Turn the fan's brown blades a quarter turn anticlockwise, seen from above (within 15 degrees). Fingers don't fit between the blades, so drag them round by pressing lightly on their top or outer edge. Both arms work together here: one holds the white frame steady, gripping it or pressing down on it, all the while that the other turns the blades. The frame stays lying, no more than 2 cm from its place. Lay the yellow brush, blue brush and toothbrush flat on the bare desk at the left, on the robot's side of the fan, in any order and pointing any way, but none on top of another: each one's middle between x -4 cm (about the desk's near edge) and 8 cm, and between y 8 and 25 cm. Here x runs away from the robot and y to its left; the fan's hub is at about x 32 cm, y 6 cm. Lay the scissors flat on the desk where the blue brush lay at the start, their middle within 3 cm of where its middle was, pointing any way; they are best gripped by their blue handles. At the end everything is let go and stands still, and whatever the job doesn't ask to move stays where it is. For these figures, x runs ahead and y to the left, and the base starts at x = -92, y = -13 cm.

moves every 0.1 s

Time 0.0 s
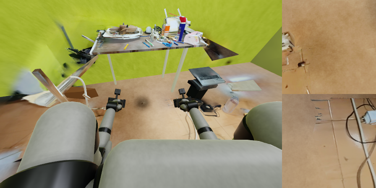C546 R588660384512568572597478504089e579604268 L453662384491569572598517496089e460605268

R496493500500499500460 L500493500500500500460 B500500503
R491486501500499500460 L502485501500501500460
R483470502499498502460 L503467504500502499460
R476461501498496503460 L503456503499502498460
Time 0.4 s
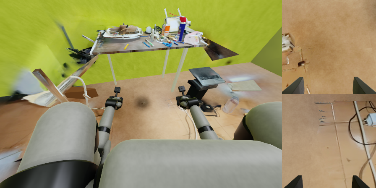C546 R584652384510569572598480506030e579604268 L454654383493570571599516494031e458605268

R473451503500495502462 L503445505501502498461
R473451502499496502478 L502442506501503498477
R472448503499496503500e495497511 L504445505500503498500
R472446505500496503500 L503444505500503498500
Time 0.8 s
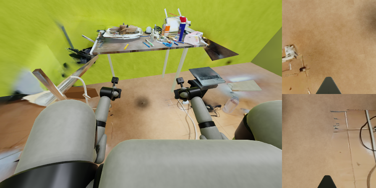C546 R574633384503571571598484512000e580603271 L454633385497571571599513492000e454602271

R472446505500496503500 L504443505500503498500
R472446504500496502500 L503442505500503498500
R470445505500495503500 L504442506501503498500
R469445505500495503500 L505442506501503498500
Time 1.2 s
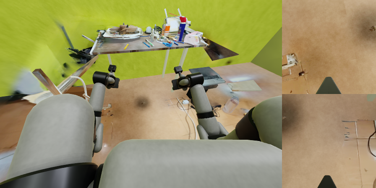C546 R564613386497572570598488517000e578599279 L455611387502571570599509489000e451597278

R471445504500496503500 L505442505500503498500
R470444504500496503500 L505441505500503498500
R470444504500496503500 L505440505501502498500
R473445505500496502500 L505440504501503498500
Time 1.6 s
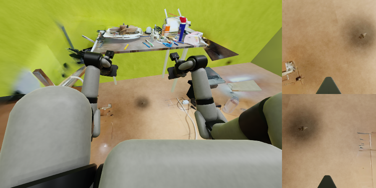C546 R551592387488571569597493524000e575591289 L458590389508571570599504485000e449587287

R478447505502495502500 L503440503
R485464501499498500500 L497460502
R484463502500497501500 L499459503500501500500
R488476499496499500500 L499476500
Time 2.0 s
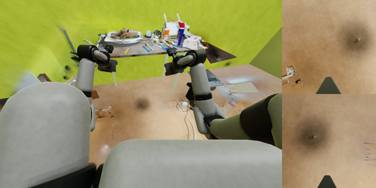C546 R541583383484569570596495526000e568585287 L453581385510571570598503483000e440579285

R484467501499497501500 L502462502499502499500
R487474499497500500500 L501471501
R483463502500497501500 L503460502
R489474500497500499500 L502472500
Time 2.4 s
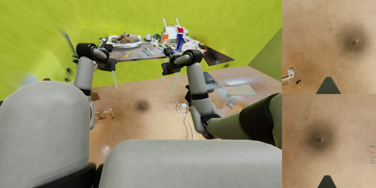C546 R537587387480570569595498530000e568588292 L454583389510571569598503483000e441581289

R484466501499497501500 L504462501499502499500
R487474499497499500500 L503473501
R484465501499497501500 L504461502500503498500
R487474499497499500500 L502472500
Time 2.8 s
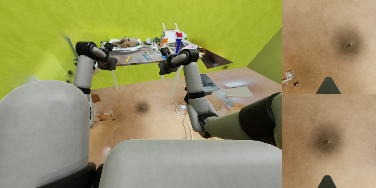C546 R532587387477570568595500532000e566589293 L457582390514571569598500480000e441581289

R487470500501500500500 L502471501504501499500
R484468500505499502500 L502469501508501498500
R488476500508499503500 L502476500509501498500e501503496
R493485500509500503500 L502485500509501498500e500509494
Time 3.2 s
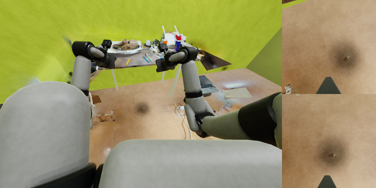C546 R526580386473563573594501534000e562588292 L456577389516564575598499479000e440581286

R497497499505500501500e497509496 L501497499504500500500
Re496506499 L501500499
L501498500
R497499499 L501497500
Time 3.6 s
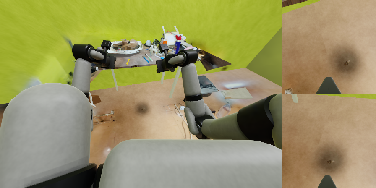C546 R527580387474561575594500533000e562590290 L456577389517562576598499480000e441583285

R498499499 L501497500
L501498500
L500498500
L500498500
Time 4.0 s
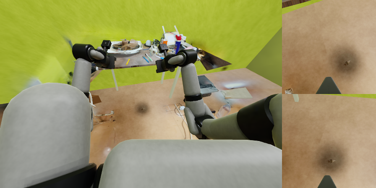C546 R526580386473561575594501533000e562589290 L456577389516562577598499480000e441582285

L501498500
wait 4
Re506496501
Re510490498
Re512485494
R502499501e511481492
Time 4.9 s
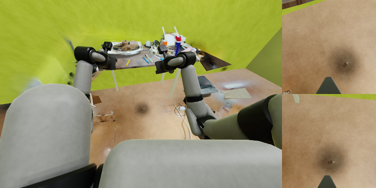C546 R525584386473561575594500533000e564591289 L456581389517562577598499479000e440585283

Re511480491 L498498499
Re512479491 L498498500
Re513479491 L499502499
R501503499e513479490 L500503499
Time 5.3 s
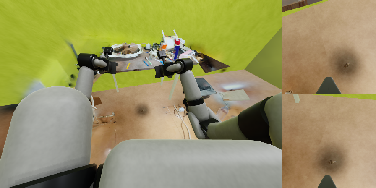C546 R525591389473561575594500533000e567592289 L455587392517561577598500479000e438587283

R501503499e512479490 L500504499
R500503499e512478491 L500504500
R500502500e512477492 L499503500
R501503500e512476492 L500503499
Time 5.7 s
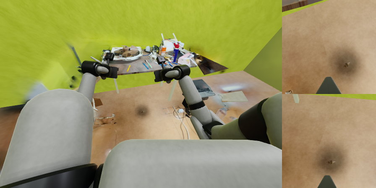C546 R526592386474561575595500532000e571586283 L457588389518561577598500478000e439582277

R501504499e511476492 L500504499
R500504499e511475493 L500503500
R499502499e511474494
R500503499e511474495 L501502499
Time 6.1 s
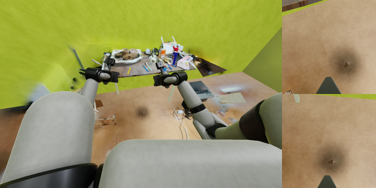C546 R525606386473561575594501533000e574593282 L456603389517562577598499479000e439591274

R502503500e510474495 L501504499
R502504500e510473496 L500504500
R500503500e510472497 L499503500
R500503499e509470498
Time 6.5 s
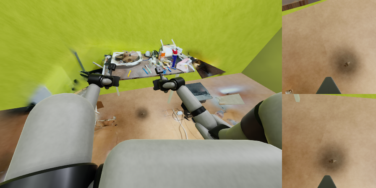C546 R527613387474561575595501533000e578590281 L457609391517562577598499478000e440590274

R502502500e509470499 L501503499
Re508469500 L501504499
Re507468501 L500503499
Re507467502 L500502499
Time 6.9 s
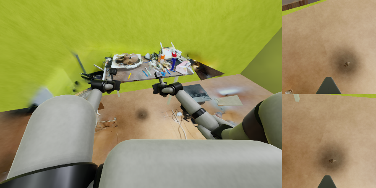C546 R524624386474561574594501533000e578591280 L455619389517562577598499479000e438593270

Re507466503 L500502500
R501502500e506465504 L501503500
R502503500e505464505 L501503499
R502502500e504463507 L501503499
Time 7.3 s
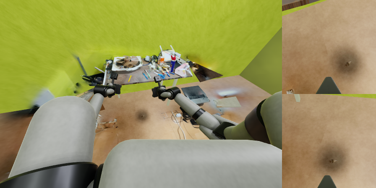C546 R525633389473561574594501533000e581589284 L456628392517562577598500479000e440595272

R502502500e503462508 L501503500
R502502500e502461510 L502503500
R503503499e501467509 L502503499
R504503500 L500503499
